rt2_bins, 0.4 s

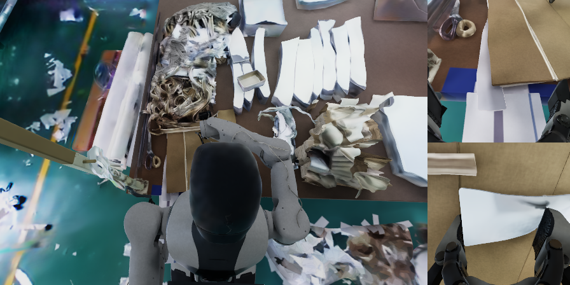R 463 46 22, 22 4 -98, 23 -97 1, 84. L 99 264 71, 99 0 -17, 0 -100 1, 121. Camera 22 9 1166, 33 2 -94, 3 -100 -1

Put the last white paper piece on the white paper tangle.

0 129 128 132 129 128 128 231 128 128 128 128 128 128 0
